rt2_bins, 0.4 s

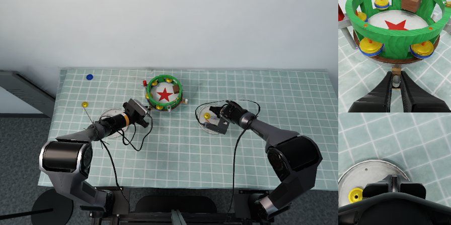R 378 -201 24, 34 -15 -93, -37 -93 2, 8. L 376 158 72, 58 -57 -58, -69 -72 1, 11. Camera 36 50 851, 39 1 -92, 2 -100 0

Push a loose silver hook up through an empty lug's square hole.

0 128 128 129 128 128 128 255 128 128 128 128 128 128 227
